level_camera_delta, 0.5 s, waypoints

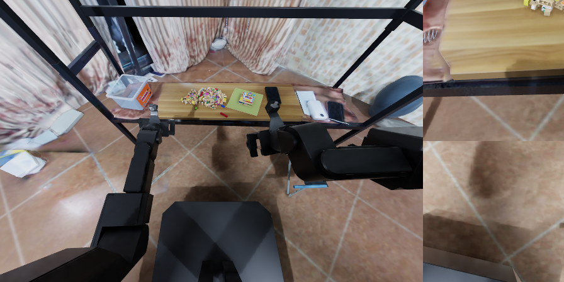R 168 388 219, -11 88 46, 98 1 22, 99. L -241 505 396, -8 51 86, 99 14 1, 99. Base. Camera 622, 0 87 50, 100 1 0

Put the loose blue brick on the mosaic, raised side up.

R500500500 L500500500500500500499 B524507497
